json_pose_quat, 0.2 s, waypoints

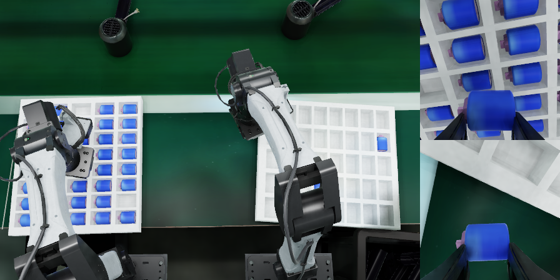R 341 -101 91, -3 -1 -100, -91 -41 3, 33. L 244 299 107, 7 4 -100, -14 -99 -5, 36. Camera 49 -9 1060, 26 0 -97, -1 -100 0
{"right": {"position": [0.341, -0.101, 0.091], "rotation": [0.012, 0.838, -0.545, -0.012], "gripper": 0.033}, "left": {"position": [0.244, 0.299, 0.107], "rotation": [0.022, -0.997, 0.072, -0.032], "gripper": 0.036}}

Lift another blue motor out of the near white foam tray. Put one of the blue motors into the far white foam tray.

{"right": {"position": [0.344, -0.061, 0.096], "rotation": [-0.001, 0.850, -0.527, 0.000], "gripper": 0.022}, "left": {"position": [0.244, 0.340, 0.108], "rotation": [0.026, -0.998, 0.039, -0.033], "gripper": 0.024}}
